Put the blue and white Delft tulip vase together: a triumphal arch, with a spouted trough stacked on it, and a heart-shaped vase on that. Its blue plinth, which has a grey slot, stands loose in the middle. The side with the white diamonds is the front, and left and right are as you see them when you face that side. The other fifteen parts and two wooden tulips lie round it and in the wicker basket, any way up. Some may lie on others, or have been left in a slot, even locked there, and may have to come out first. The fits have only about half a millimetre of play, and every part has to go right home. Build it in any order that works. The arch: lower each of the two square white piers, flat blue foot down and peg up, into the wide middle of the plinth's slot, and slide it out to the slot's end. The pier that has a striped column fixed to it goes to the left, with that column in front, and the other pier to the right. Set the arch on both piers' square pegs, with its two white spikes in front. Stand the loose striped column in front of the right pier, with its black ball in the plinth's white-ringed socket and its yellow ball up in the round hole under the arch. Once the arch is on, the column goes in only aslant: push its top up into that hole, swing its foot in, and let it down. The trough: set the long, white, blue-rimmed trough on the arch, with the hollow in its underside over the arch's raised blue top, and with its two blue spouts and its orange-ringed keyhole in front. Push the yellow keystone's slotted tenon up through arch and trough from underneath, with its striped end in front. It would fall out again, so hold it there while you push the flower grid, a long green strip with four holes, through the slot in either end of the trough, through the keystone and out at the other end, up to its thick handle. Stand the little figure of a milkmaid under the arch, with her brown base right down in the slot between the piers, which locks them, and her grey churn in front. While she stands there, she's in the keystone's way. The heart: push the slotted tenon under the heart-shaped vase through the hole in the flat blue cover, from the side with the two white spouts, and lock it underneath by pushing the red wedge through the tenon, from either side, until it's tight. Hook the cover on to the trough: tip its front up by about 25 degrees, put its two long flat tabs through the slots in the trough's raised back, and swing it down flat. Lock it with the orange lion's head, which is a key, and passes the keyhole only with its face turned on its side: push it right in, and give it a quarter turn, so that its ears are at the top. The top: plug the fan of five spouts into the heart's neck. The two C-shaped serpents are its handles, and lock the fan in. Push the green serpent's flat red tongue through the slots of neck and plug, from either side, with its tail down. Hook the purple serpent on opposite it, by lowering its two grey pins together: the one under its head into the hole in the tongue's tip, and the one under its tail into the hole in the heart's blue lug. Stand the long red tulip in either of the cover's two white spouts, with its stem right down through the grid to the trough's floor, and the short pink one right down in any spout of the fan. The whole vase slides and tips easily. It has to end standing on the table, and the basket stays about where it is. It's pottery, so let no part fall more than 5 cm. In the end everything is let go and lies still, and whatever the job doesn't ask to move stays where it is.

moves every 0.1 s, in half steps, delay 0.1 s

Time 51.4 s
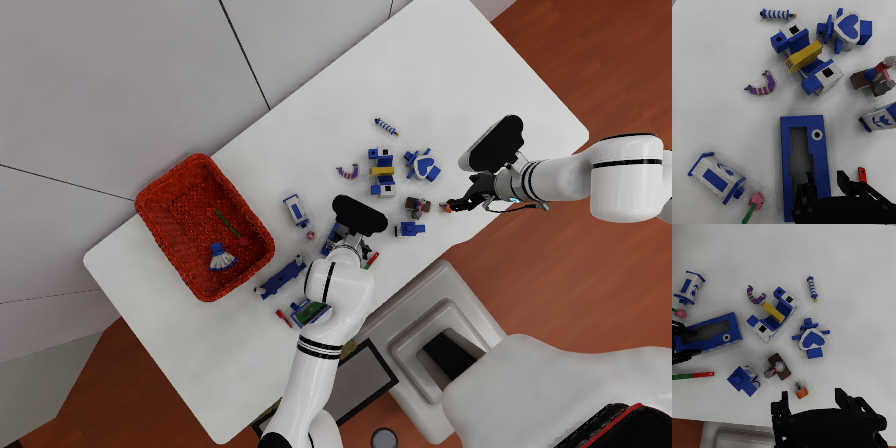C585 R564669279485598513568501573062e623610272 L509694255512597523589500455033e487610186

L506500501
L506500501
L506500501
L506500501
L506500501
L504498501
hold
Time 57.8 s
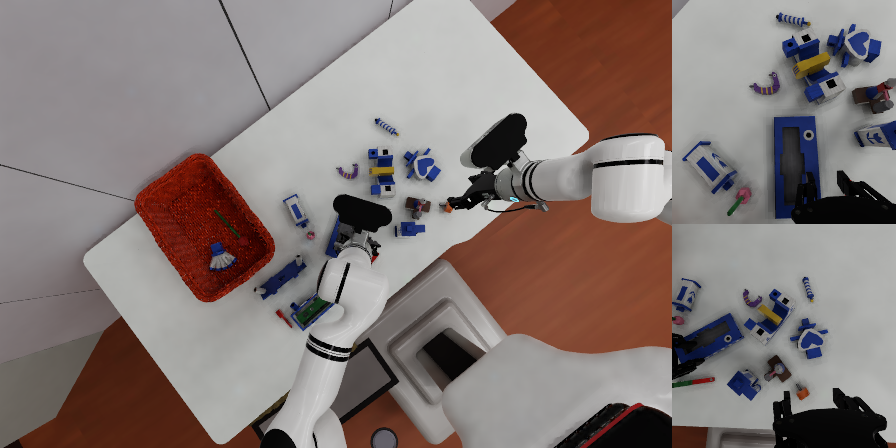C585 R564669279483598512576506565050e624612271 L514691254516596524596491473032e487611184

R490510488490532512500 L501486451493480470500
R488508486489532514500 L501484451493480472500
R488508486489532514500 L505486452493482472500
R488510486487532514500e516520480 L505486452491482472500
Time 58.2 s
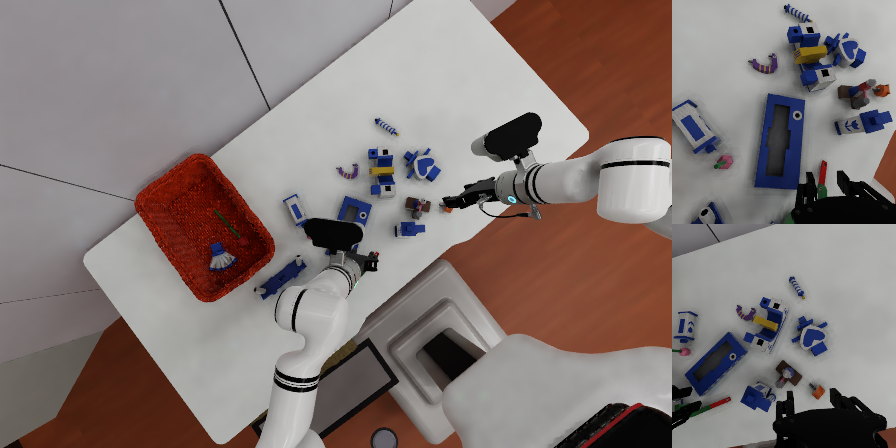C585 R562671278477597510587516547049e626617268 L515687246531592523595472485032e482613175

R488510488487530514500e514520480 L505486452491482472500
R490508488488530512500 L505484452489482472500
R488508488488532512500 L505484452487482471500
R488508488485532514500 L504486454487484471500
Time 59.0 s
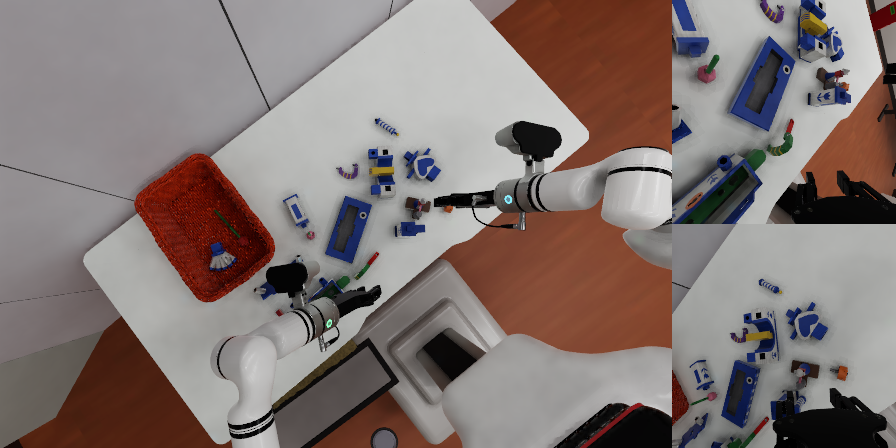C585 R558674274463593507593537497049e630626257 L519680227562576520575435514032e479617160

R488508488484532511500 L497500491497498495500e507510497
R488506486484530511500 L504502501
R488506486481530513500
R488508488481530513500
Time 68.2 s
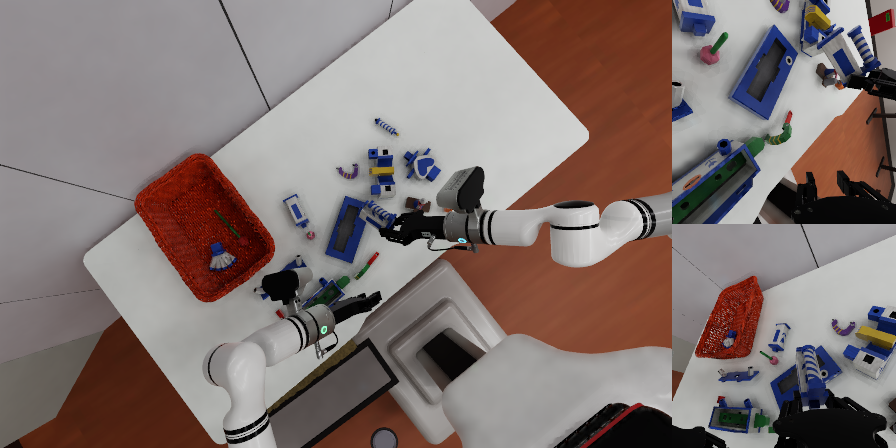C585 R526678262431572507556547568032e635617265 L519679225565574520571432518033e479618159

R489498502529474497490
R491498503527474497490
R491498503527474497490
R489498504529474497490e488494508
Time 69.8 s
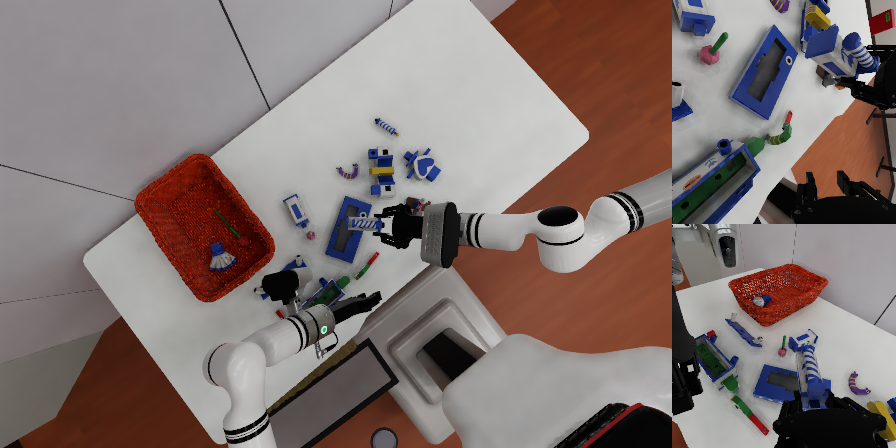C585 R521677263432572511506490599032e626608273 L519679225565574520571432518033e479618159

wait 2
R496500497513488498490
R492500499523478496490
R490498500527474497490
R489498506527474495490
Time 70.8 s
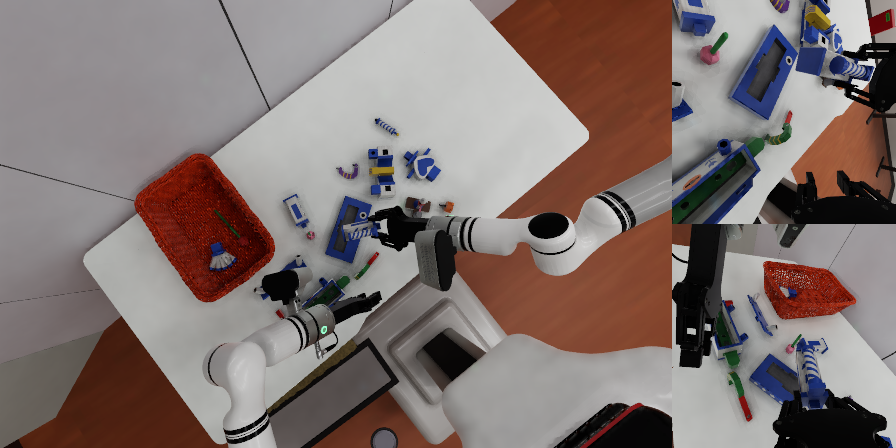C585 R518678262432573512475462589032e619603277 L519679225565574520571432518033e479618159

R491498506529474495490e483488505
R489496504529474497490e483490503
R490498500525476496490
R490498500527474495490
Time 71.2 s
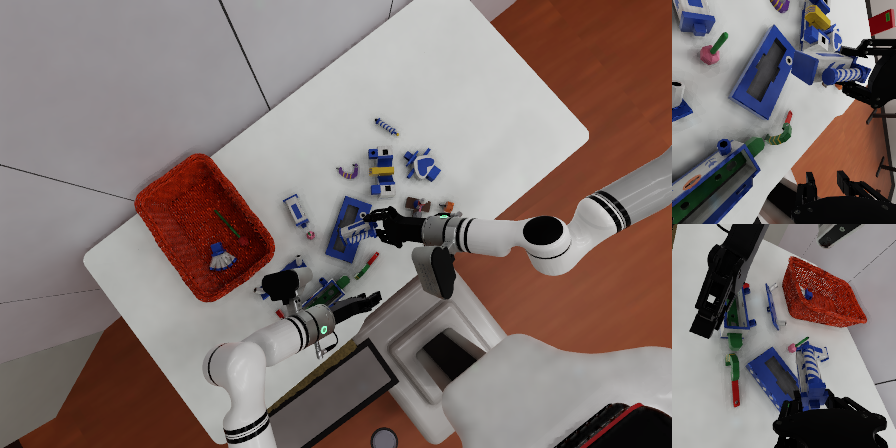C585 R517678262432572514455445570032e614599278 L519679225565574520571432518033e479618159

R489496504527474495490
R491498506527474495490
R489496506529474495490
R489496504529474495490
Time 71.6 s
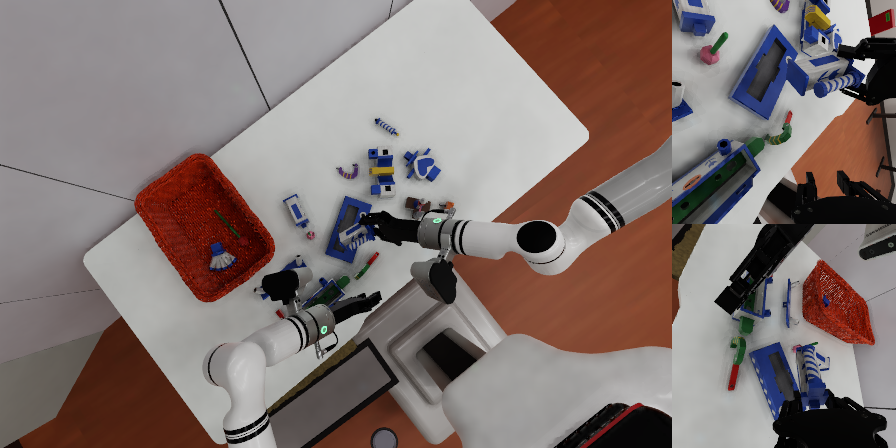C585 R515678262433572515443436551032e610596279 L519679225565574520571432518033e479618159

R489496502527474495490
R489498502527474495490e484488499
R489496502527474495490e484490499
R492500501525474494490
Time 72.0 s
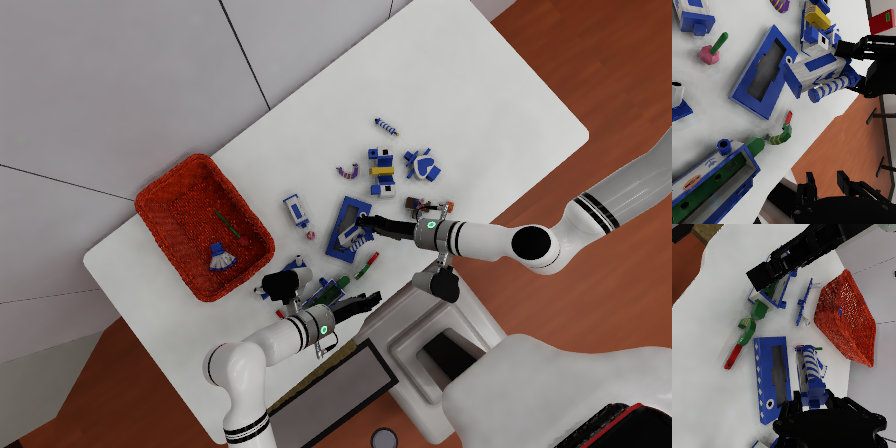C585 R513677263433572517432431524032e605592279 L519679225565574520571432518033e479618159

R490498500525474494490
R487496502527474495490
R487496502527474495490
R490498500528474493490
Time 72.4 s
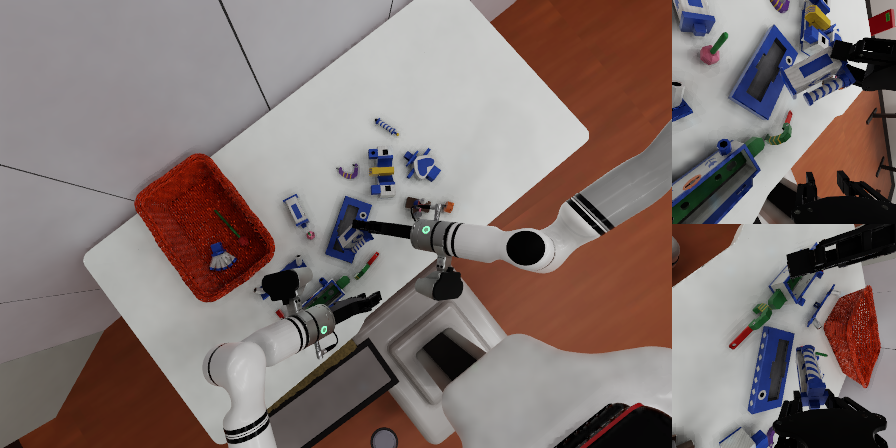C585 R512677263433572518427432497032e600588279 L519679225565574520571432518033e479618159

R488498500528472493490
R488498500526472492490
R490498500526474492490
R488496500526474492490
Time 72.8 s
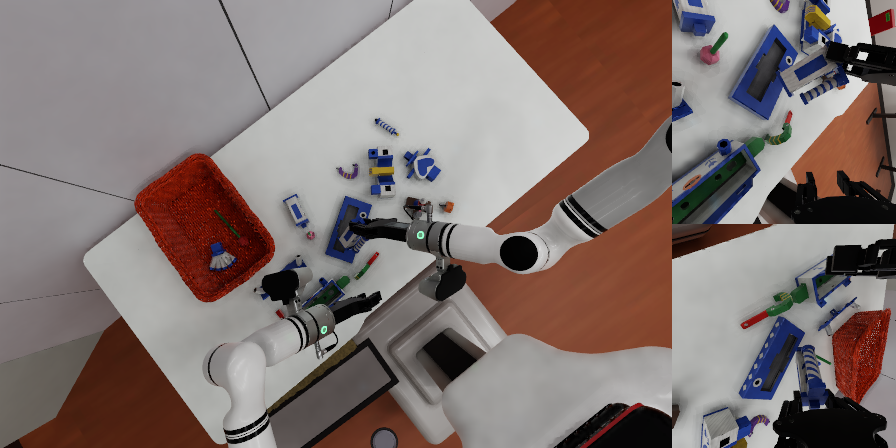C585 R510677263433572519426440469032e594584277 L519679225565574520571432518033e479618159

R488498500528474493490
R488498500527474495490
R488498498526474492490
R488496500526474492490
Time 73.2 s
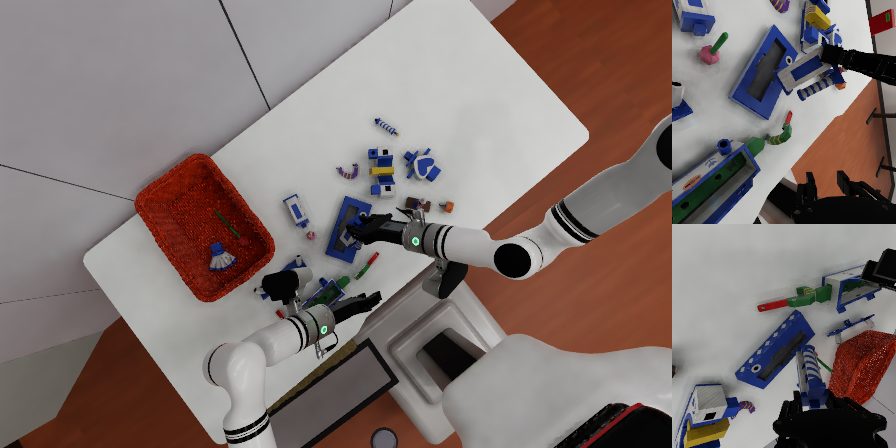C585 R509677263434572520432453444032e588580275 L519679225565574520571432518033e479618159

R488496498528472493490e478488488
R490498498528474493490e480492488
R490500500525476494490
R490498500526474492490
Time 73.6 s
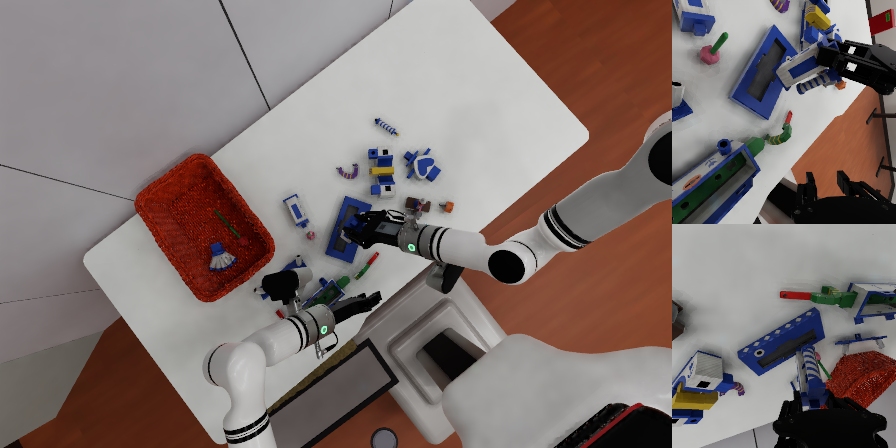C585 R507677263434572521442469424032e583577272 L519679225565574520571432518033e479618159

R490498500526474492490
R488498498526474492490
R488502498528472493490
R488502498527472495490
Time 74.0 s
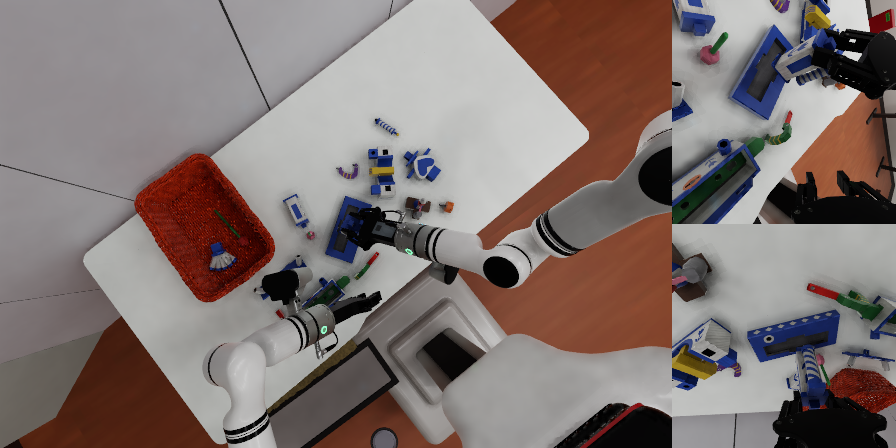C585 R505677264434572523457489410032e579574268 L519679225565574520571432518033e479618159

R492510499515484497490
R494514499504496499490
R498516498
R500518498502498498490
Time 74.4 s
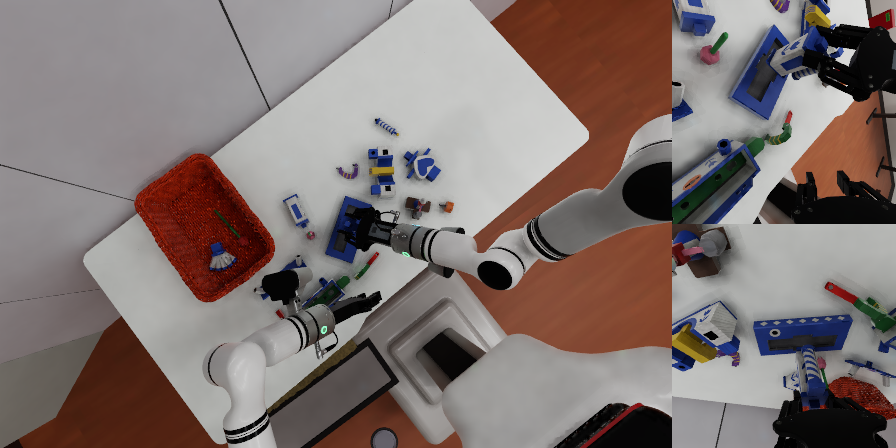C585 R504679263433571523466498406032e576574266 L519679225565574520571432518033e479618159

R500516502
R500514500
R500516500502498500490
R500510500
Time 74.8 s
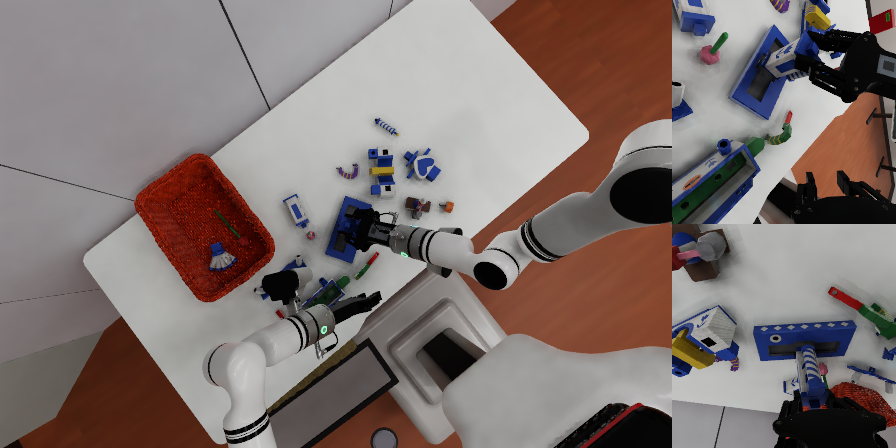C585 R504682263433571523467500406032e575577265 L519679225565574520571432518033e479618159

hold
hold
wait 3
R498500502
R498506502
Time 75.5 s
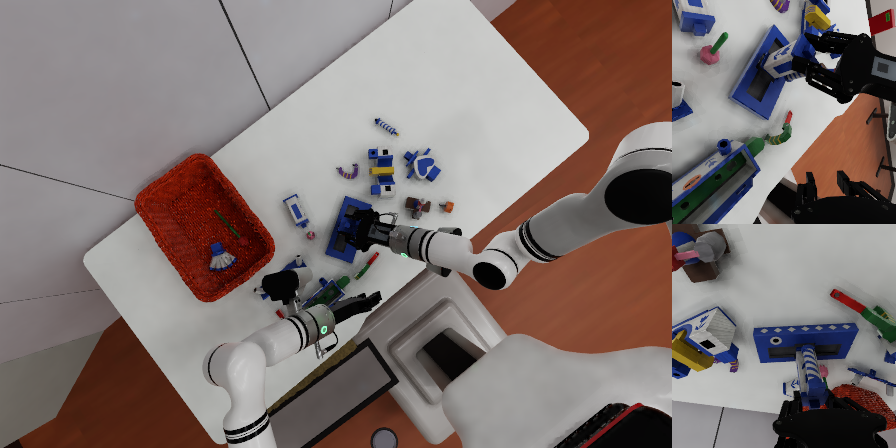C585 R504683263433571523467500405032e575579265 L519679225565574520571432518033e479618159

R498512500
R500516498
R500516498
R502518498
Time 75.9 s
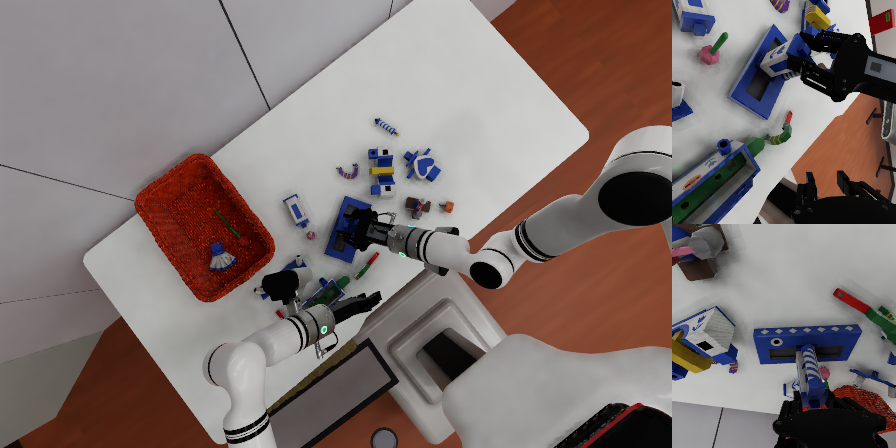C585 R502685264432570524468501405032e575581265 L519679225565574519571432518033e479618159

R507522495
R509518496
R505506497
R505504497
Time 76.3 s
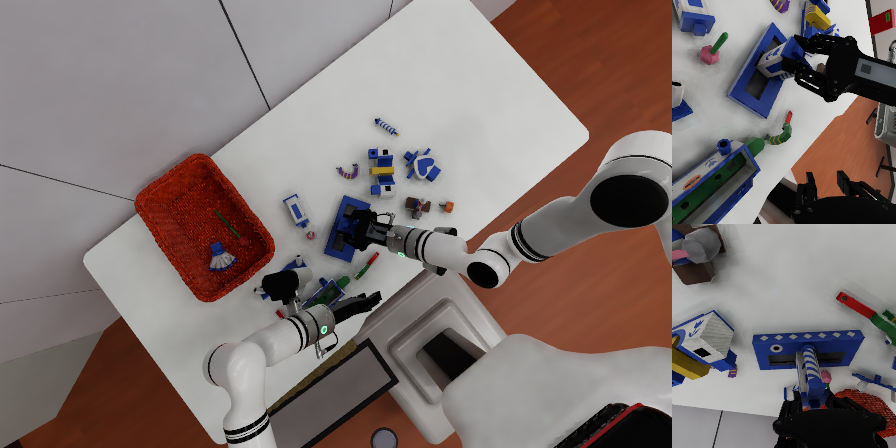C585 R503687264433570524468501405032e575582265 L519679225565574519571432518033e479618159

R505504497
R505504497
R503504496
R502504498
R502502498
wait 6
R499502492
R495502485498500498490
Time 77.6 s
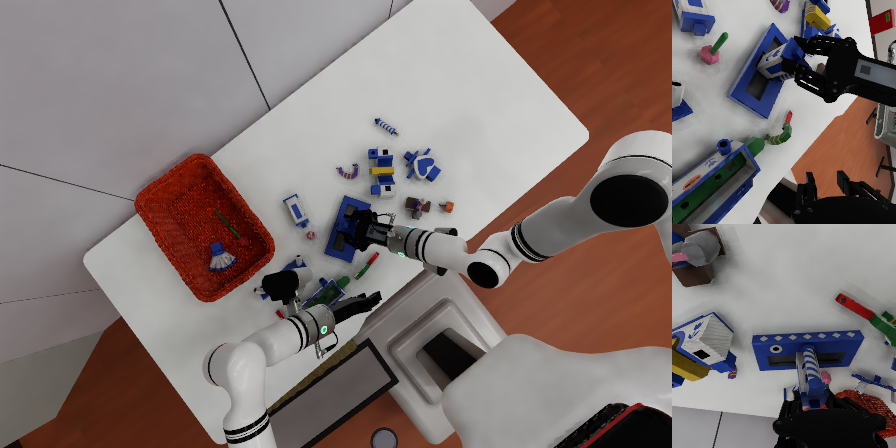C585 R503687264433570523467500405032e575582265 L519679225565574519571432518033e479618159

R489502472
R487502461
R491502470
R492502474
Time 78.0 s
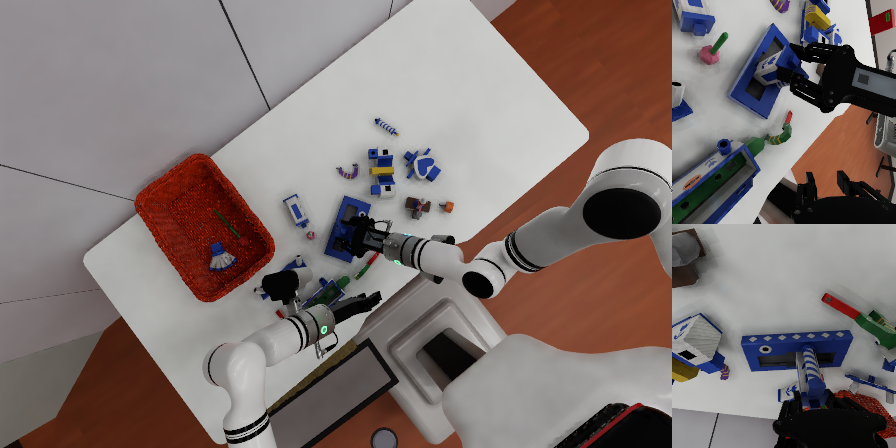C585 R502687260434571523467500406032e572582262 L519679225565574519571432518033e479618159

R492502476
R490502474
R494502479
R492502476
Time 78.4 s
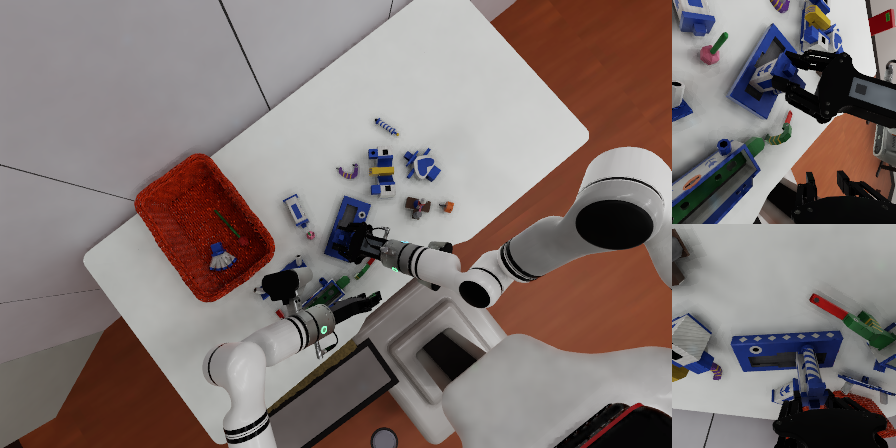C585 R500687256434571524467500406032e570582260 L519679225565574519571432518033e479618159

R494502479
R494502479
R494502479
R496502487
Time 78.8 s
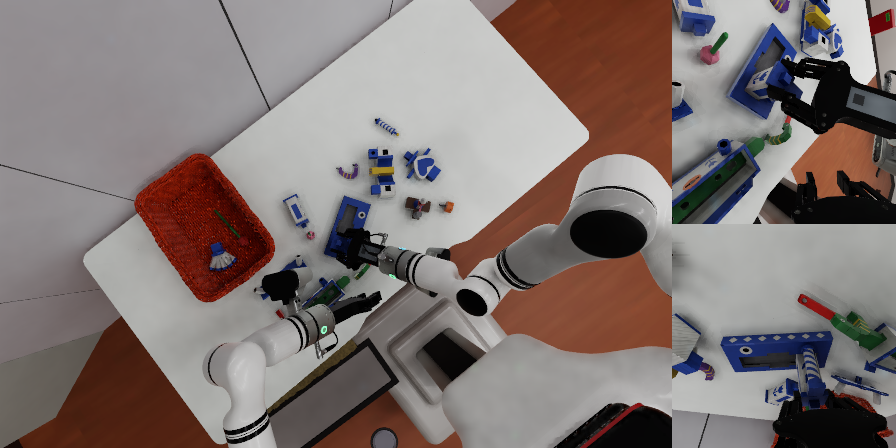C585 R499687253434571523467500406032e569583258 L519679225565574519571432518033e479618159

R497502493
R499502494
R499502494e505506505
R499502494
R499502494
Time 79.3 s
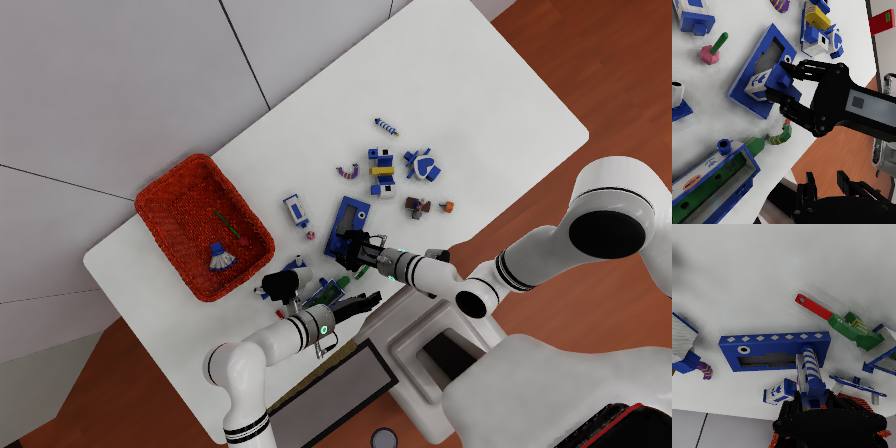C585 R499687253434571524467501406032e569583258 L519679225565574519571432518033e479618159

R499502494
R499502494
R499502494
R499502494
R499502494
R499502494
R499502494
R499502494498498500519
R499502494498498500519
R499500496498498500515
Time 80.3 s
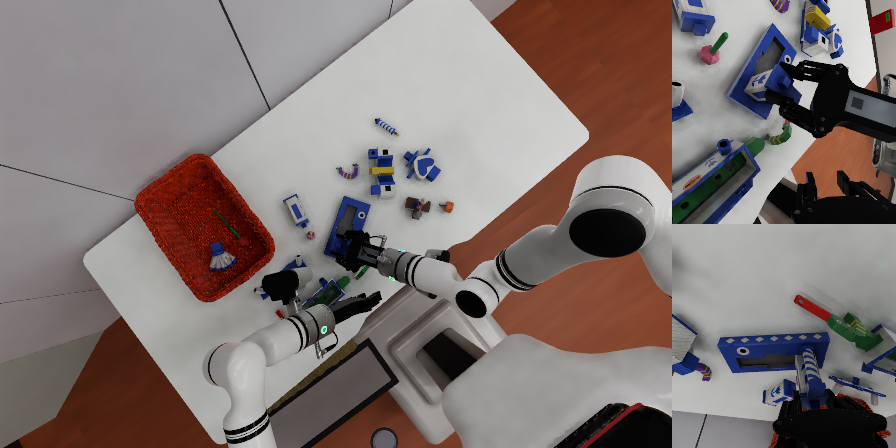C585 R499688252434572522468500405040e569583258 L519679225565574519571432518033e479618159

R495496503
R495496505
R495496505
R495494505
R504484503
R513476498
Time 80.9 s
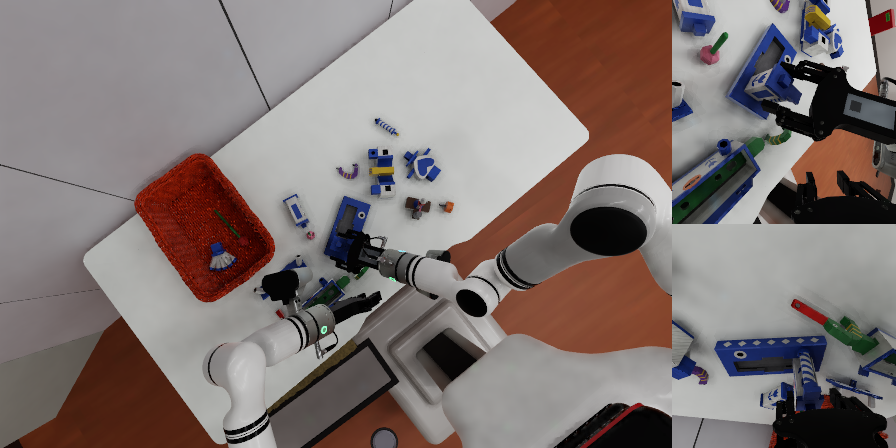C585 R501687251434572521468499405049e570582259 L519679225565574519571432518033e479618159

R526462492
R536450490
R519466497
R499486504
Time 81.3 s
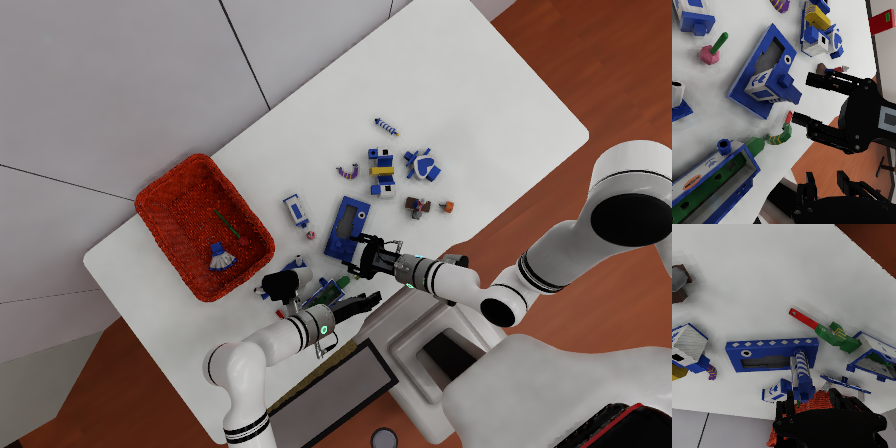C585 R506681249434572521469499405049e570578260 L519679225565574519571432518033e479618159

R495494503
R495496503
R495496503
R496496501
R495496503
R495496503
R495496503
R495496503
R495496503
R498496502
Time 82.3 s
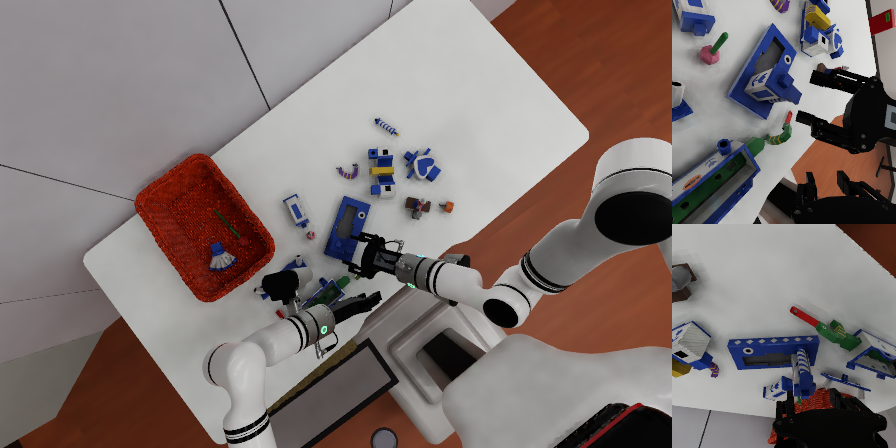C585 R506680249434572521468499405049e571577261 L519679225565574519571432518033e479618159

hold
hold
hold
hold
R523500516 L492500509507508505513
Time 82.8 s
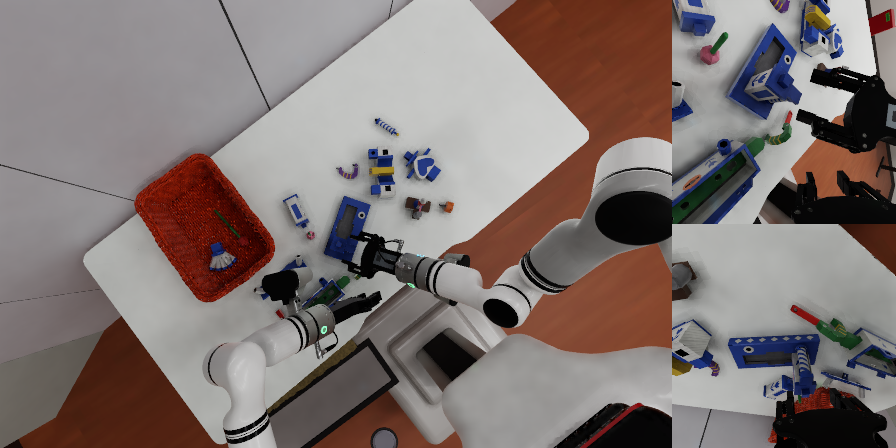C585 R506680250434572522468499405049e572577262 L519679225565574519571432518033e479618159

R549500535 L485502518514516513513
R553502542 L482500521514514513507
R550500539 L480500521514514513500
R556502541 L478500522516516513500
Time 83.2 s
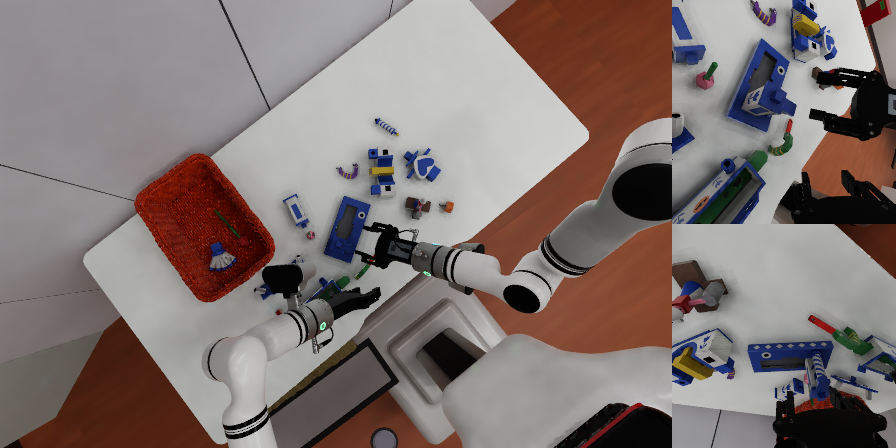C585 R514680255433572521469499405049e577577267 L516679228562576520577436504044e479617161

R553502542 L482500523514516513500
R528500523 L477500526516518515500
R507500505e515508509 L474500530519522518500
Re507510505 L472500532521524518500
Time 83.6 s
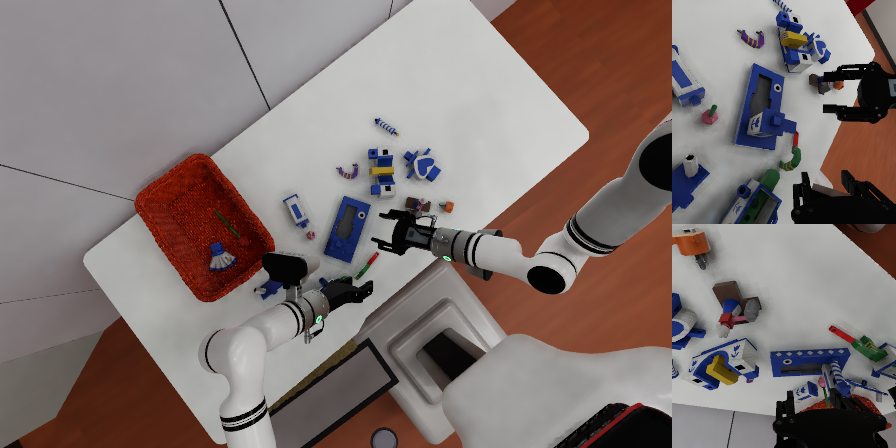C585 R522680261433571522469500405049e584577272 L511679233556580522583447483044e478614165

R504504501 L472500532521524518500
R504504501 L470500533521524520500
L472498534521524520500
L472498534519524520500
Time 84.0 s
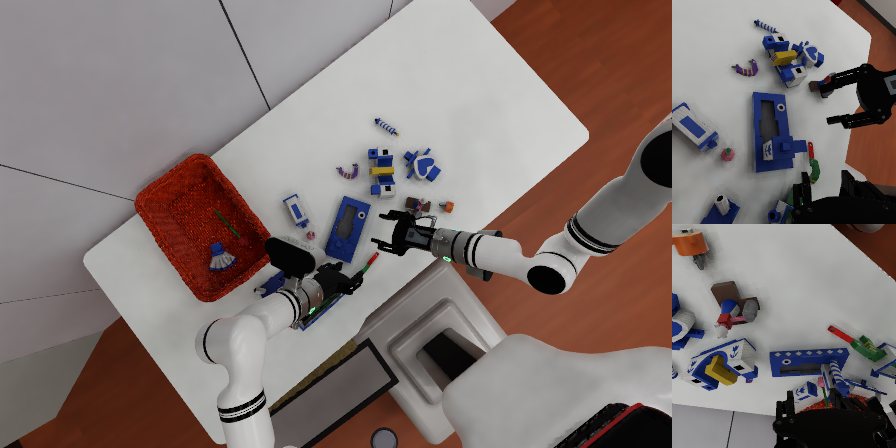C585 R522680261434571522468499405049e585577273 L507680239550583525584461462044e478612168

L472500532519524520500
L472500534517526519500e508494524
L472500532517526519500e508494526
L478498533515526519500
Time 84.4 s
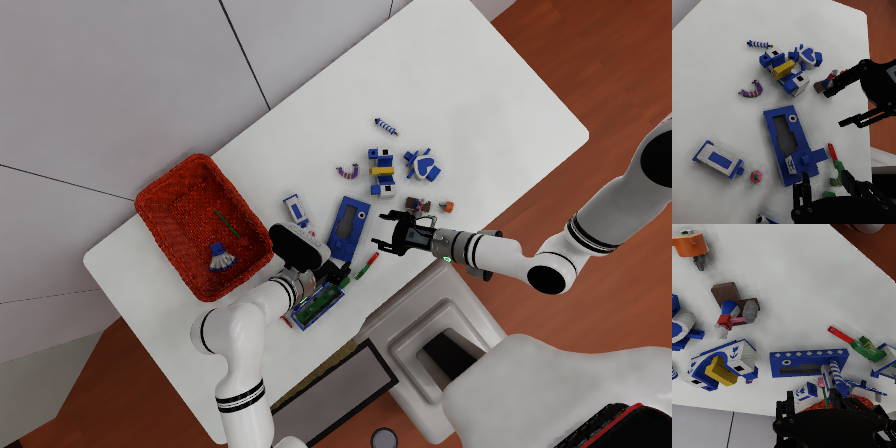C585 R522680261434572522468499405049e585577273 L500680246543586527579480442044e479610173

L476500532515526521500
L474498534515528521500
L476498532515528521500
L476498534515526521500
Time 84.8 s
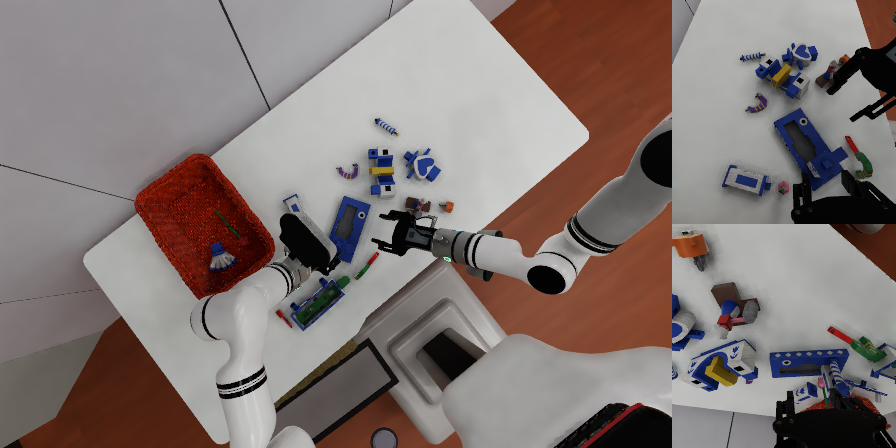C585 R522680261434572522468499405049e585578273 L495680252535589529566498425044e480607177

L476500532515526521500
L476500530513526521500
L479500529513528521500
L481500525513528521500
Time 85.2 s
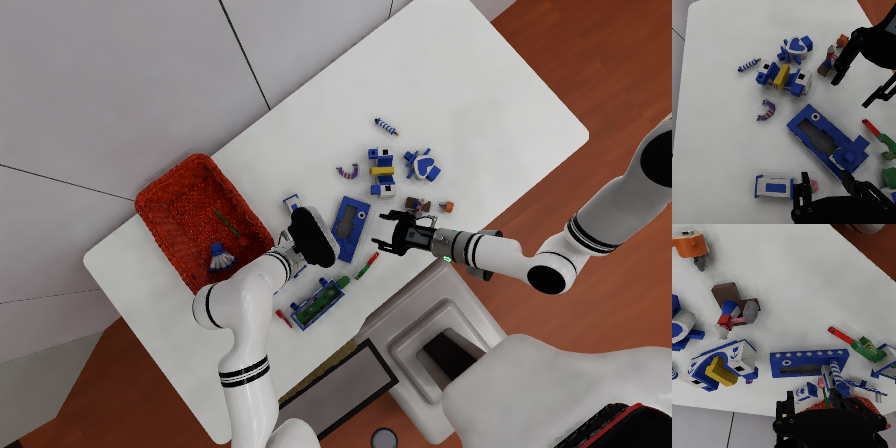C585 R522680261434572522468499405049e585578273 L490680258528591532548516414044e481605181

L482502521510528522500
L485504518508528522500
L487502518508528522500
L490504512508528522500
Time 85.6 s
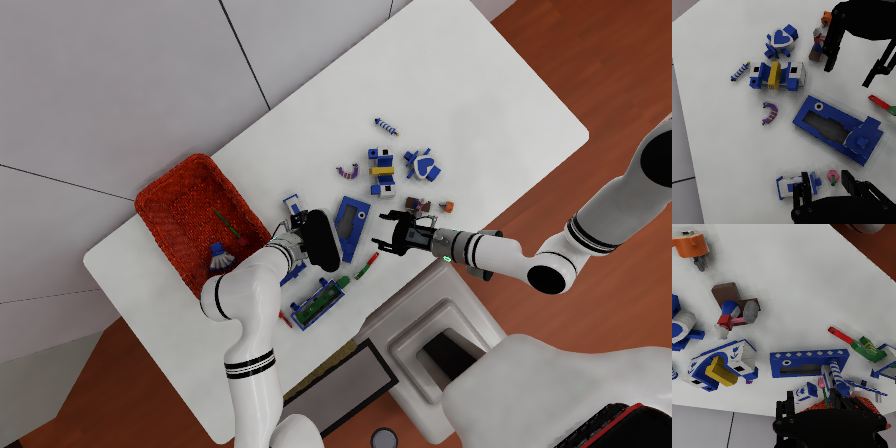C585 R522680261434572522468499405049e585578273 L486680262520592534525528407044e481604183

L492502511508528524500
L492504509506528523500
L491506506506530521500e505512497
L490504508506530521500e505514495
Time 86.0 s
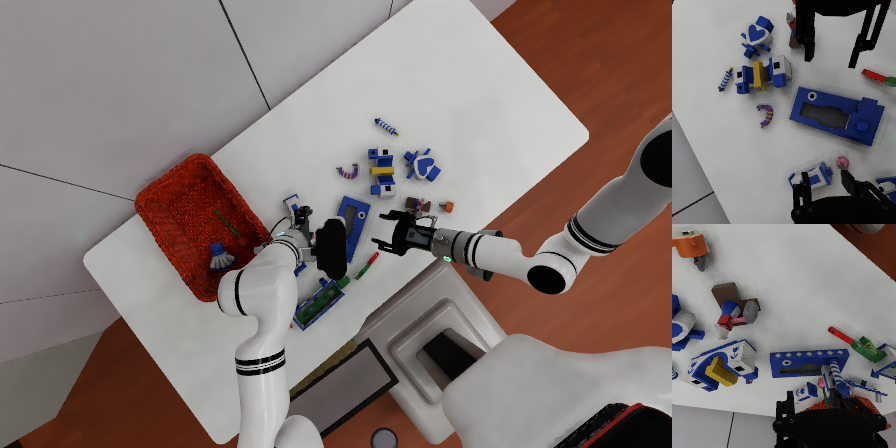C585 R522680261434572522468499405049e585578273 L484681265512593535499535406044e482604183

L493508505506528521500
L493510507506528523500
L491510504504528523500
L493510507502528523500
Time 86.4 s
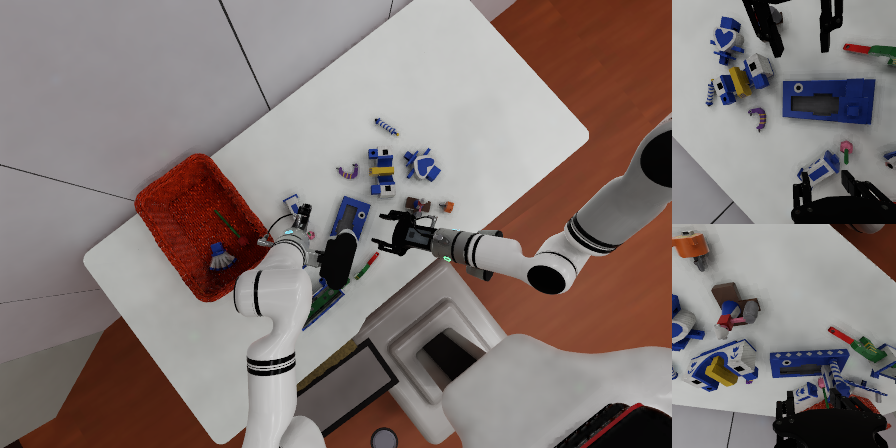C585 R522680261434572522468499405049e585578273 L482682266504593537473537411044e482606182

L490512508502528523500
L492514509502530523500
L494514509500530524500
L494518509500528524500
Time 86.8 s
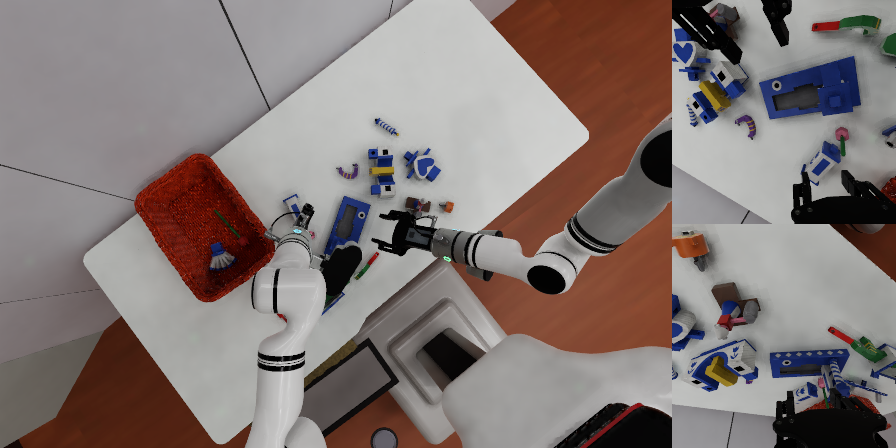C585 R522680261434572522468499405049e585578273 L480685267496592538448530420044e483607183

L496516511500530522500
L494518509498530522500
L492518511498528524500
L494516511500526522500
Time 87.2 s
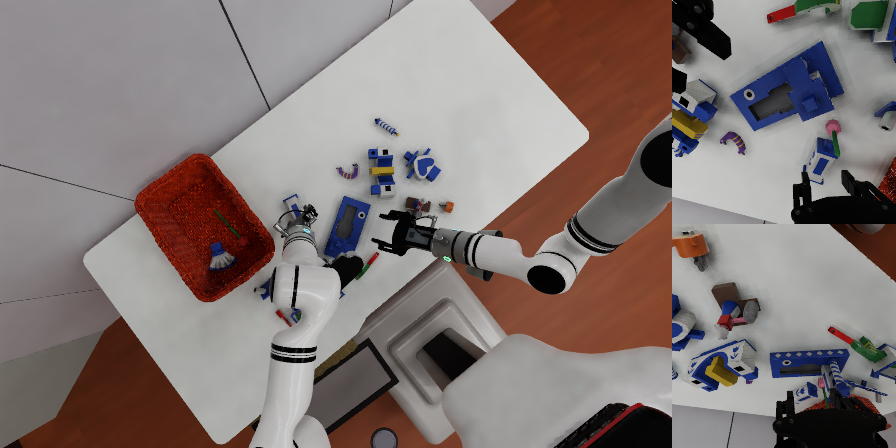C585 R522680261434572522468499405049e585578273 L478689269488591539428518434044e484608184

L496512509501522518500
L497510506499518514500
L497512504498516514500
L495512505499518516500
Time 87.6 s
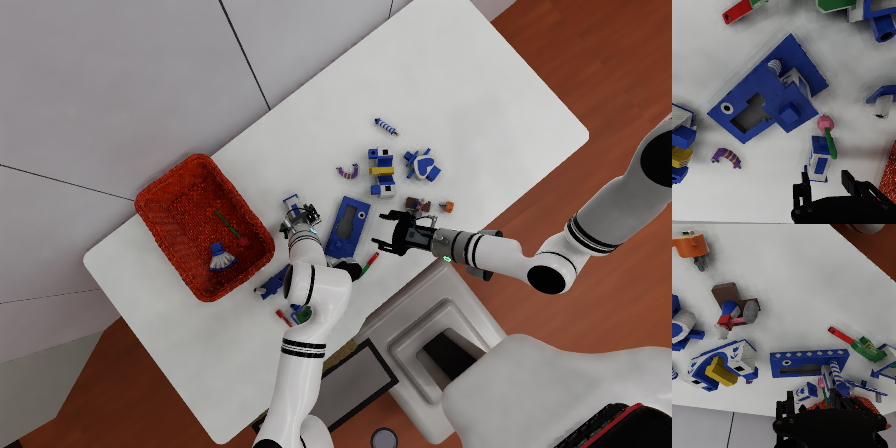C585 R522680261434572522468499405049e585578273 L477692270482590540416508446044e485608184

L495512507499520516500
L499508504501512508500
hold
hold
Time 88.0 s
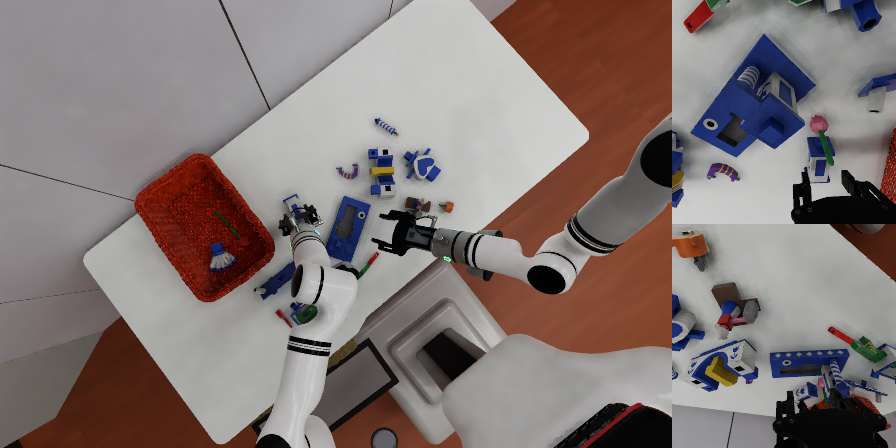C585 R522680261434572522468499405049e585578273 L476694271479588542411500455044e486609185

hold
hold
L497514506
L494524509500500502500
L498524510
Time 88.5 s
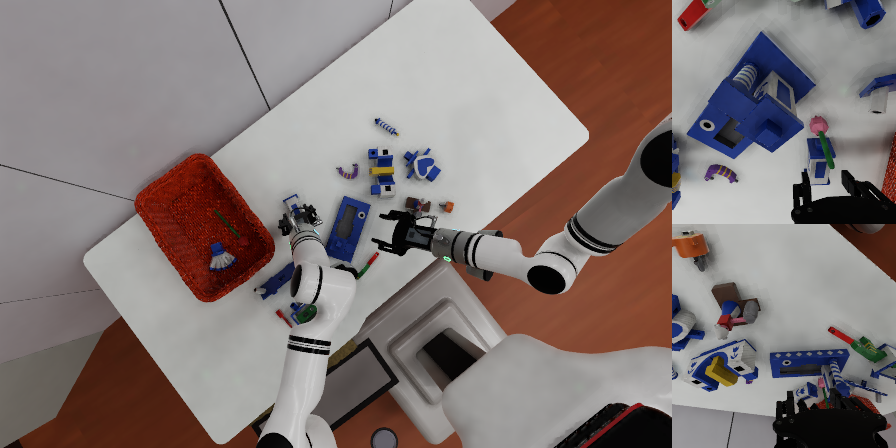C585 R522680261434572522468499405049e585578273 L475696272478588542411500454044e487610185

L502518513
L503512509
L503510507
L501510508
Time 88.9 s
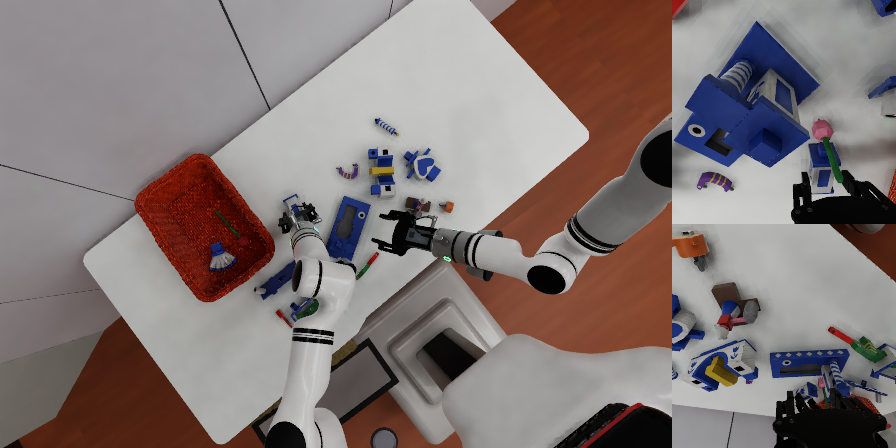C585 R522680261434572522468499405049e585578273 L474699273478588542411499455044e489611187

L501512508
L503512509
L503508507
L503502505
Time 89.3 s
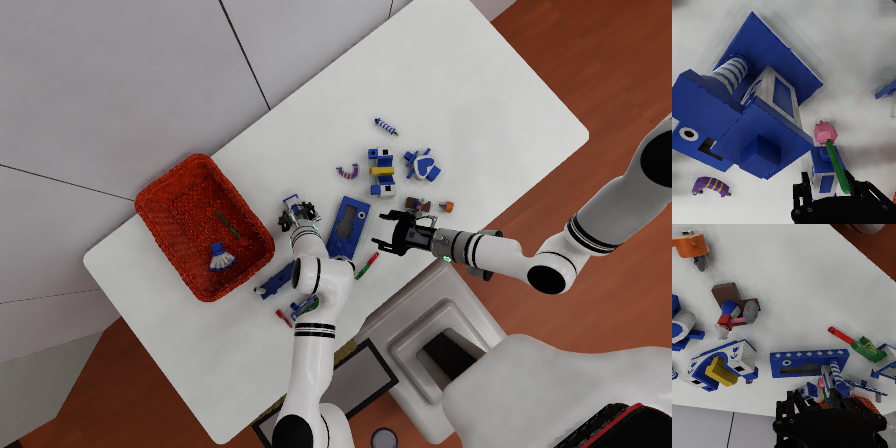C585 R522680261434572522468499405049e585578273 L474702274478588542411499455044e491612189

L501500504
hold
hold
L504498503
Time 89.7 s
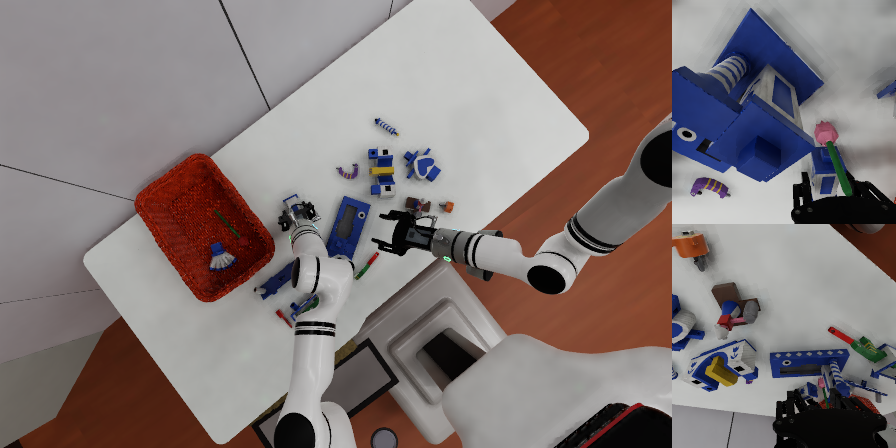C585 R522680261434572522468499405049e585578273 L474702274478588542411499455044e492612189

L504498503
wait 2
L502498500498498500460
L502500500498498500460
L500500500500500500469
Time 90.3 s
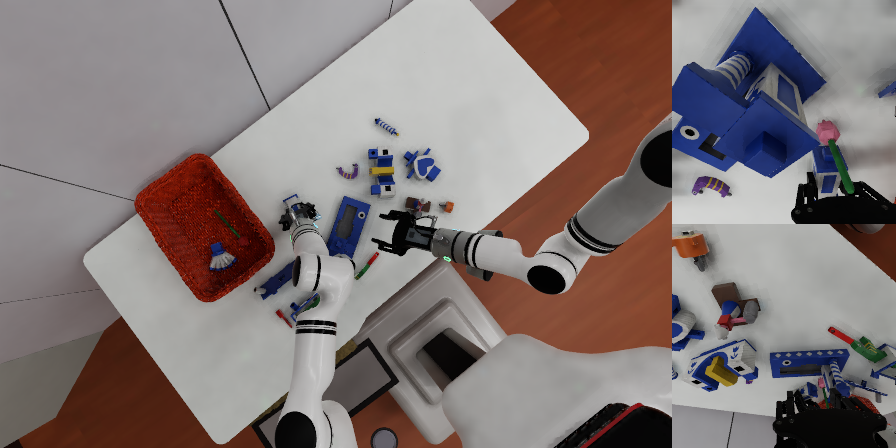C585 R522680261434572522468499405049e585578273 L474702275478588541411499454029e492612189

L500500500500500500473
L498500500500500500473
L496500499500500500473
L498484500
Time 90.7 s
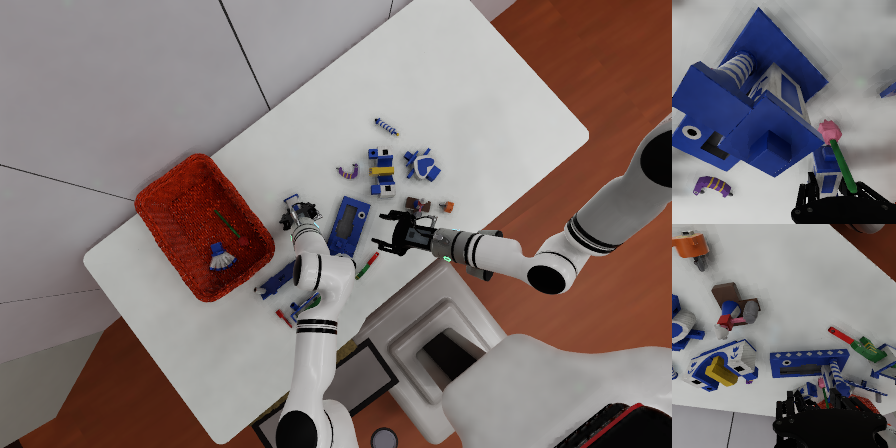C585 R522680261434572522468499405049e585578273 L475702275478588541411499455028e492611189

L498468500
L496446499
L494432499
L491456503
